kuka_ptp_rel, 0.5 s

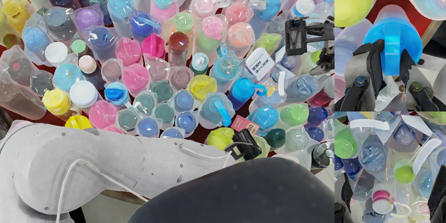R joints 72 -16 -67 -103 4 -48 68, 371 -385 305, 7 20 -98, 93 -36 0, 90. L joints 153 104 -146 -108 -34 26 -31, 192 -104 157, 4 -17 -98, -97 -23 0, 14. Camera 194 21 1049, 20 -7 -98, -31 -95 0

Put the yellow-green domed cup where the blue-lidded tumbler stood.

R: PTP_REL {A1 0.10, A2 -0.06, A3 -0.16, A4 0.22, A5 0.01, A6 -0.24, A7 -0.12}
L: PTP_REL {A1 2.85, A2 -0.57, A3 0.13, A4 0.73, A5 2.82, A6 0.97, A7 -1.03}
L: GRIP(0.0)
